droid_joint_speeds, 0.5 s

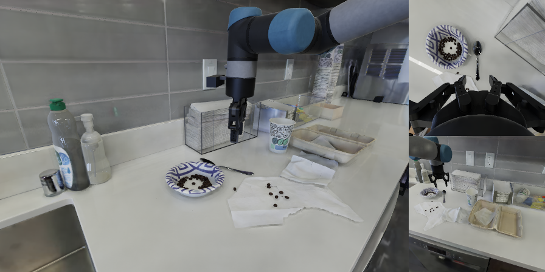R joints -184 -74 94 -110 -90 -38, 594 91 122, 0 0 -100, 55 -83 0, 60. Camera 225 489 322, 74 -57 -36, -61 -80 1

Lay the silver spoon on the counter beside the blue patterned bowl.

done
